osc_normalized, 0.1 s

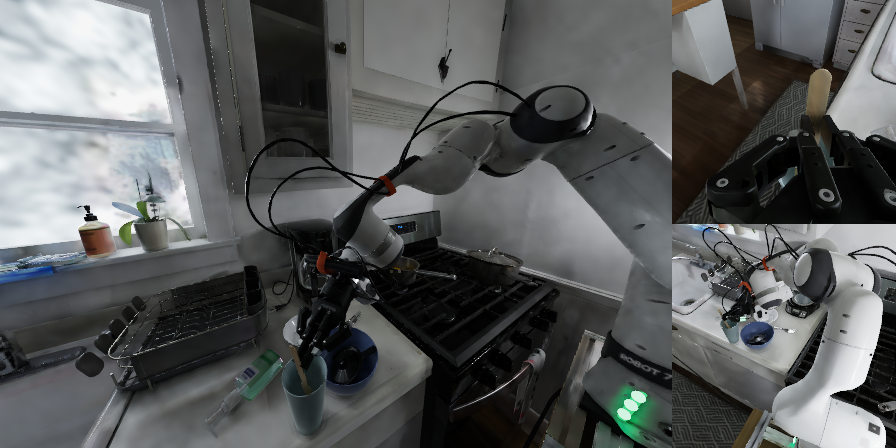R 334 589 171, -42 79 -45, 89 46 -2, 16. Camera 48 671 495, 85 -48 -22, -50 -87 -3

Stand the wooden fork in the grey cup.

[0.000, -0.001, -0.029, 0.000, 0.000, 0.000, 1.00]
